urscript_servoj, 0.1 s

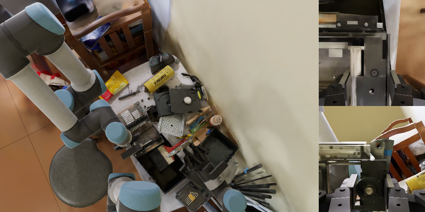R joints -209 -75 110 -35 -39 -150, 402 -139 248, -16 99 0, 85 14 -50, 28. L joints -261 -105 145 -138 -90 5, 184 -3 89, 3 -13 -99, -100 -8 -2, 38. Camera 281 -114 1318, 9 17 -98, 89 -46 0
servoj([-3.6480, -1.3054, 1.9196, -0.6110, -0.6726, -2.6166]) # right
rq_move(172) # right
servoj([-4.5550, -1.8368, 2.5392, -2.4007, -1.5659, 0.0844]) # left
rq_move(140) # left

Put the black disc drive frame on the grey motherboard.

rq_move(255) # right
servoj([-4.5551, -1.8282, 2.5445, -2.4147, -1.5658, 0.0832]) # left
rq_move(254) # left
